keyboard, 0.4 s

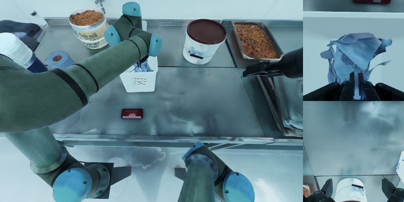R 377 345 289, 0 89 46, -100 0 0, 87. L -82 570 560, 0 100 0, -100 0 -3, 9. Camera 766, -1 89 46, 100 1 0

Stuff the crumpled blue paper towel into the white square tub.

L> x8
